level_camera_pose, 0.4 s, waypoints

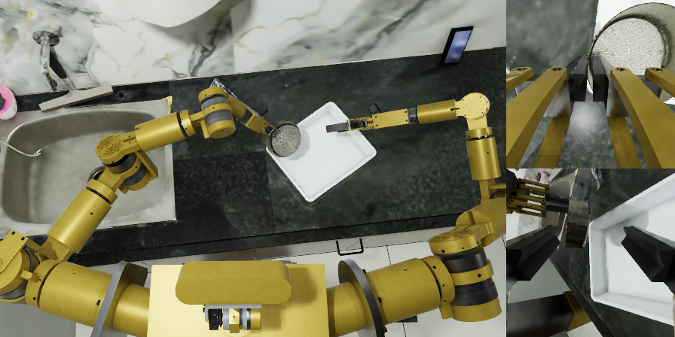R 237 1137 498, -83 55 8, 54 77 34, 71. L 51 1190 521, 40 90 17, 69 -17 -71, 5. Camera 1328, 0 95 31, 100 1 0
R559784374417555508554577534071 L513797380540590517569483429005

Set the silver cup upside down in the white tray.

R569784370414550505549583527072 L532797379550583526575475439000
